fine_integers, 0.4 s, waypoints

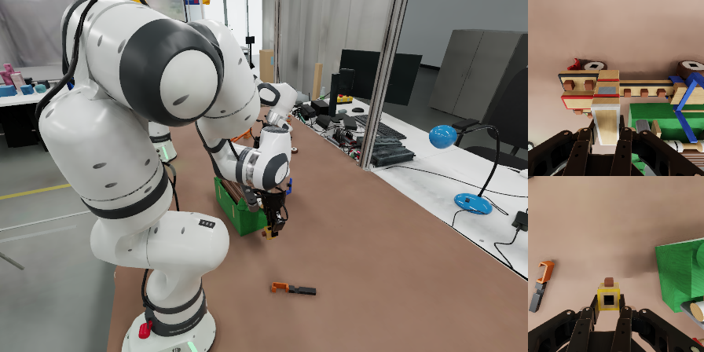R 310 -347 103, 0 0 -100, 3 100 0, 32. L 410 92 130, -49 -6 -87, 12 -99 0, 32. Camera 53 -936 716, 30 79 -53, 93 -36 0
31015,-34701,10347,-467,-31384,6,3178,41035,9222,12981,29989,1816,-7959,3187

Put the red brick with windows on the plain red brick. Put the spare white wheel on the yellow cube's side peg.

31024,-34695,10344,-462,-31383,8,40,41046,9268,12775,29969,1936,-8066,6357
